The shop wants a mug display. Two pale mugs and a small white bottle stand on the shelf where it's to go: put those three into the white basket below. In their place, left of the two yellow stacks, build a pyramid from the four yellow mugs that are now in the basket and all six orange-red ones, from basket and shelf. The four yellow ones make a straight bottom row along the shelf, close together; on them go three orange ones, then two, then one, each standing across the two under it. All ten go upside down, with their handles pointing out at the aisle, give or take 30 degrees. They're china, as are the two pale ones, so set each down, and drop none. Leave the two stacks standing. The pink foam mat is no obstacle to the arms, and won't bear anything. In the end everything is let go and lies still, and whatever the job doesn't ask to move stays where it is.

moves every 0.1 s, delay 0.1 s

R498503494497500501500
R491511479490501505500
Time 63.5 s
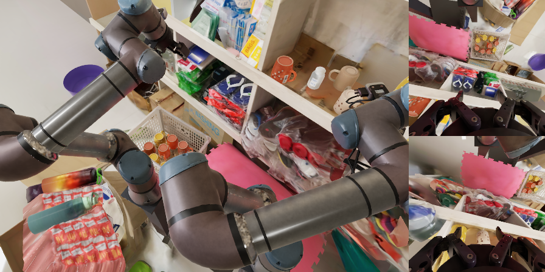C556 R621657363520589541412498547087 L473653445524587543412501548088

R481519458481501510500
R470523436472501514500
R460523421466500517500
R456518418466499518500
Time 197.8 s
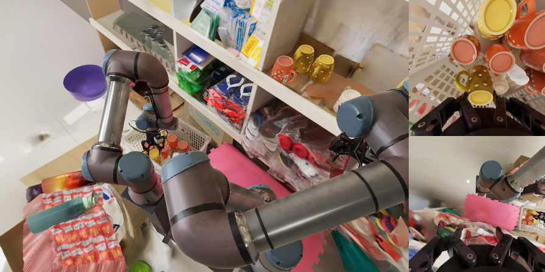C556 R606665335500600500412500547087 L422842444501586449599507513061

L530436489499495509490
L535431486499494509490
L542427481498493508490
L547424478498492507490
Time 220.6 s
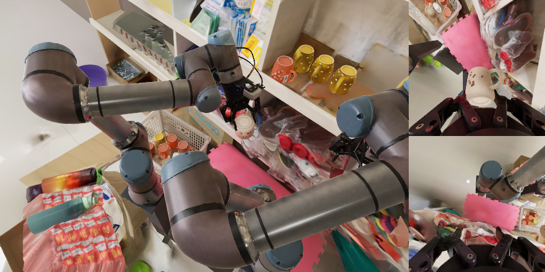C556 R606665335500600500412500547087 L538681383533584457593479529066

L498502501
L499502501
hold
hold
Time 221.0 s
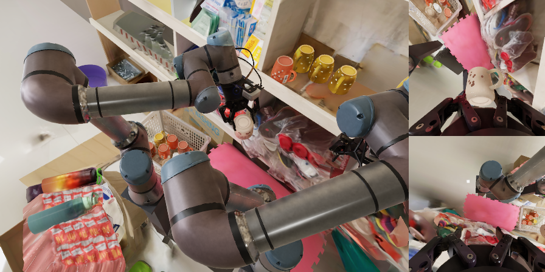C556 R606665335500600500412500547087 L537682383533584458593479529066

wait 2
L501506505500500501490
L500523520500498503490
L496550543499494507490
L486582569498491511490
L469613592497487515490
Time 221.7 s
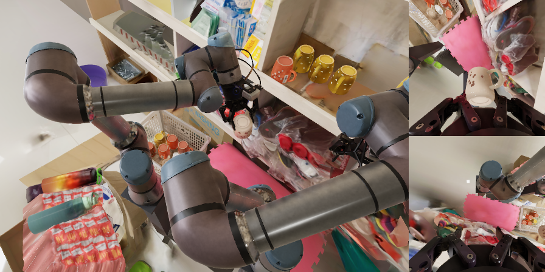C556 R606665335500600500412500547087 L537687387531585458593481531066

L470596577497489512490
L449616585495487514490
L457586561495490510490
L433608567492488512490
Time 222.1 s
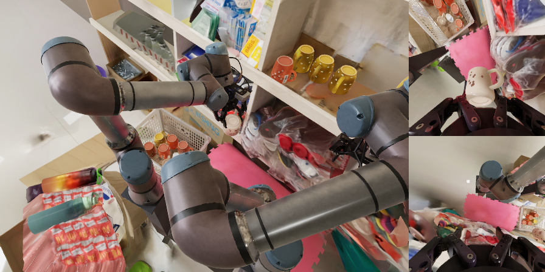C556 R606665335500600500412500547087 L529712408526587459591492541066

L445582549494491509490
L418606552490488511490
L434581536492491508490
L407601533489488510490
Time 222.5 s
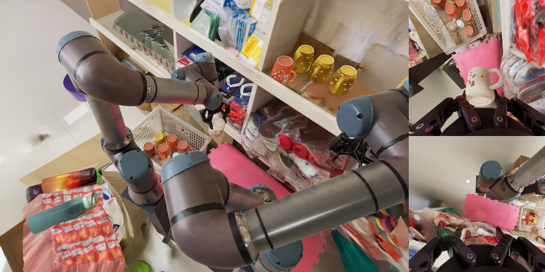C556 R606665335500600500412500547087 L514735422522587456587503549066

L427577522491491507490
L404593514488488508490
L425570506490491505490
L408581495487489505490
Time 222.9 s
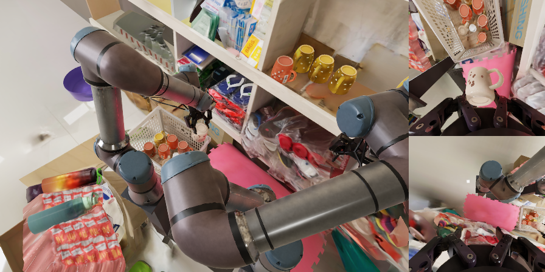C556 R606665335500600500412500547087 L495756428520584450582513556066

L399584481485487504490
L418566481488490503490
L419564472487489502490
L430553468488490501490
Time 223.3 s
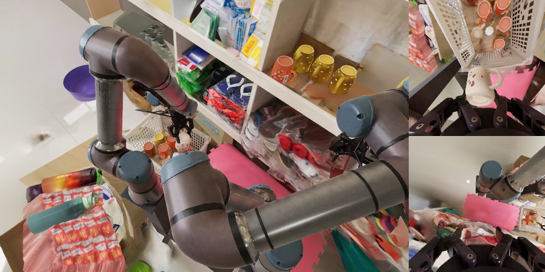C556 R606665335500600500412500547087 L473775426523579443576522561066

L444542471490492501490
L461529477493494501490
L477517485496497500490
L488509491
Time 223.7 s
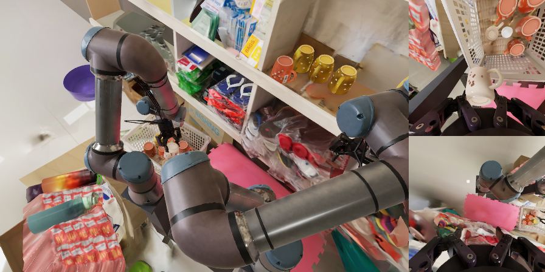C556 R606665335500600500412500547087 L459786419526575439571528564066

L494505496
L497502498
hold
hold
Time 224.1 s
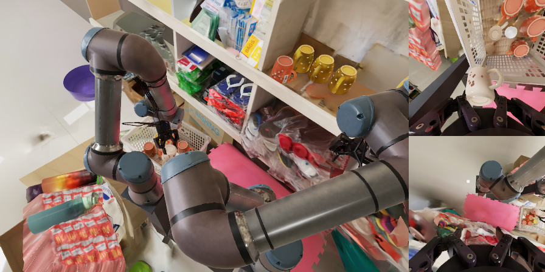C556 R606665335500600500412500547087 L457787417527574438571528565066

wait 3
L502504502
L504515507501502499490
L508533514502504496490
L512554522504507494490
L515577526505509491490
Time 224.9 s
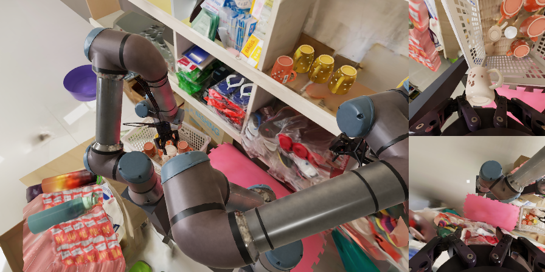C556 R606665335500600500412500547087 L457789418527574438571528564066

L516597526507511489490
L516614521508513488490
L514625513508514487490
L511629503508514487490
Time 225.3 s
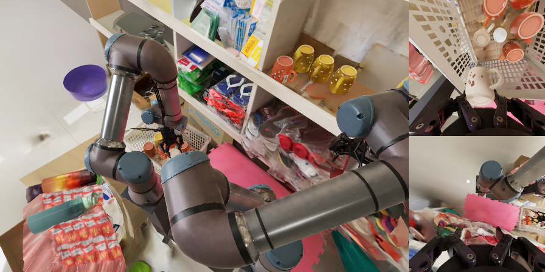C556 R606665335500600500412500547087 L460812425527575439579518558066

L507627493508513488490
L503616486507512489490
L500599482507510491490
L499574483505508493490
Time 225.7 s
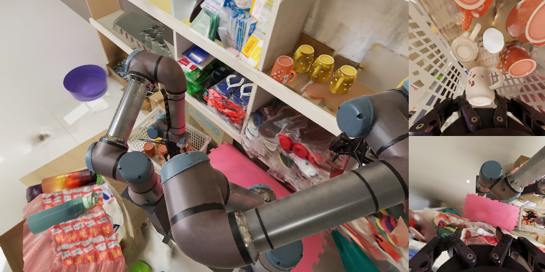C556 R606665335500600500412500547087 L462842424528576441586506550066

L499548488503505495490
L500528493502503497490
L500514497
L501507499
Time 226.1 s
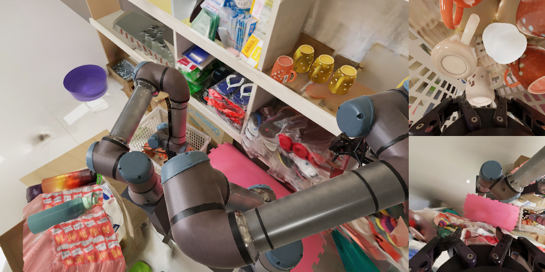C556 R606665335500600500412500547087 L462856421529576442589501545066

L501503500
hold
hold
hold
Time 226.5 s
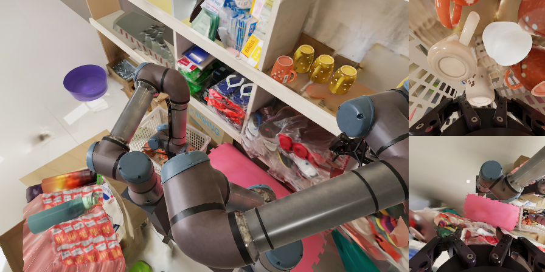C556 R606665335500600500412500547087 L462858421529576442589500545066

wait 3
L499500500
L499501499
L499502499
L499502499
L499503500
L499503500
L499502500
L499502500
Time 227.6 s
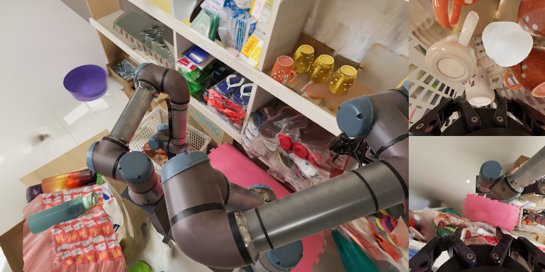C556 R606665335500600500412500547087 L462858421529576442589500545066

L499502500
L499502500
L499503500
L500502499
L500502499
L500502499
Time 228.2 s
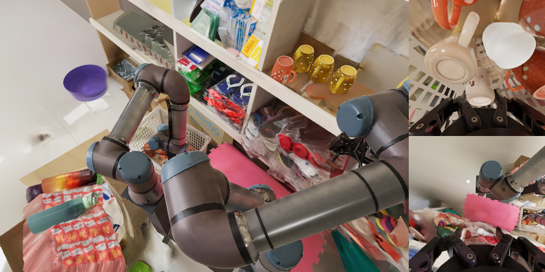C556 R606665335500600500412500547087 L462859421529577442589500545066

hold
L500502500
hold
L500502500
hold
L500502500
hold
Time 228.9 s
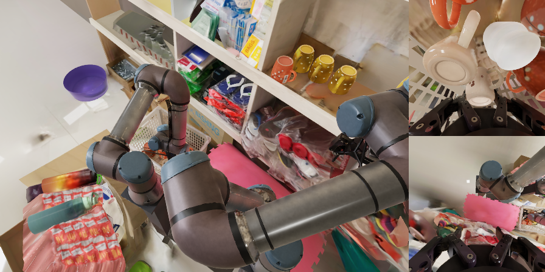C556 R606665335500600500412500547087 L462860420529576442589500545066

L500502501
hold
L500500500
hold
L500499500
L500498500
L499497500
L499496500
L499496500
L500497500
L500497501
L500498501
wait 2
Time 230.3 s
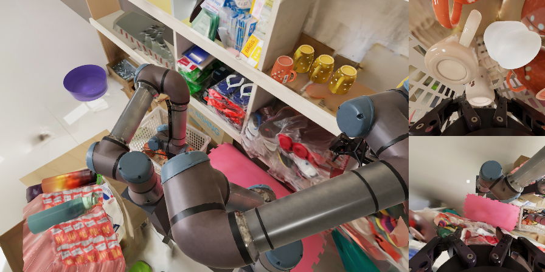C556 R606665335500600500412500547087 L462859420529576442589500545066

hold
hold
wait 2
L500500499500500500522
L500500499500500500522
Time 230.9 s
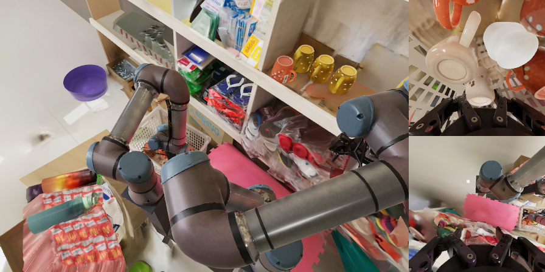C556 R606665335500600500412500547087 L462859420529576442589500545066

L500500499500500500522
L500500500500500500522
L499495506500495503521
L498489511501491506500
